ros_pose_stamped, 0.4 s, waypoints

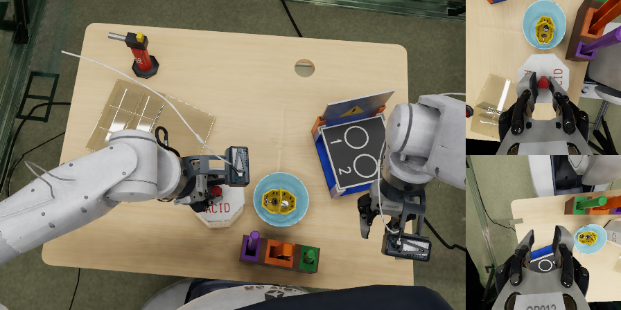R 263 -202 165, -49 5 -87, 9 100 1, 36. L 318 95 134, 7 -52 -85, -99 -14 0, 21. Camera 125 50 1030, 29 2 -96, 8 -100 0
right_pose: {position: {x: 0.2634, y: -0.2022, z: 0.1650}, orientation: {x: -0.044, y: -0.966, z: -0.015, w: 0.253}}
right_gripper: {position: 0.0359}
left_pose: {position: {x: 0.3182, y: 0.0954, z: 0.1345}, orientation: {x: 0.727, y: -0.631, z: 0.203, w: 0.180}}
left_gripper: {position: 0.0213}

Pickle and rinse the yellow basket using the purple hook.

right_pose: {position: {x: 0.2663, y: -0.2485, z: 0.1578}, orientation: {x: -0.047, y: -0.966, z: -0.015, w: 0.254}}
right_gripper: {position: 0.0364}
left_pose: {position: {x: 0.3182, y: 0.0954, z: 0.1345}, orientation: {x: 0.727, y: -0.631, z: 0.203, w: 0.181}}
left_gripper: {position: 0.0000}
